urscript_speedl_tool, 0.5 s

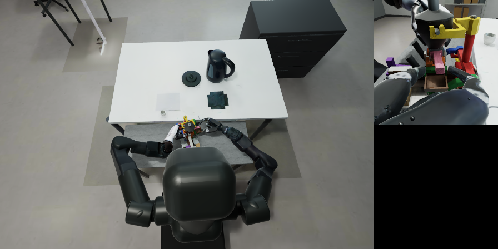R 75 1023 428, -94 25 -24, -24 1 97, 33, tips -1 98 167, -3 152 182, -10 98 117, -31 99 119, -48 100 120. L -19 1025 402, 82 56 12, -18 5 98, 38, tips -7 109 158, -6 171 168, 8 110 110, 33 113 109, 41 114 111. Camera 1092, -1 92 40, 100 2 0

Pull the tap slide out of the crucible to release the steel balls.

speedl(in_tool([0.000, 0.000, 0.000, 0.00, 0.00, 0.00]), a=5) # right
rq_move(153) # right
set_thumb([0.000, 0.000, 0.000]) # right
set_index([0.000, 0.000, 0.000]) # right
set_middle([0.000, 0.000, 0.000]) # right
set_ring([0.000, 0.000, 0.000]) # right
set_little([0.000, 0.000, 0.000]) # right
speedl(in_tool([0.001, -0.001, 0.022, 0.00, 0.00, 0.00]), a=5) # left
rq_move(130) # left
set_thumb([0.000, 0.000, 0.000]) # left
set_index([0.000, 0.000, 0.000]) # left
set_middle([0.000, 0.000, 0.000]) # left
set_ring([0.000, 0.000, 0.000]) # left
set_little([0.000, 0.000, 0.000]) # left
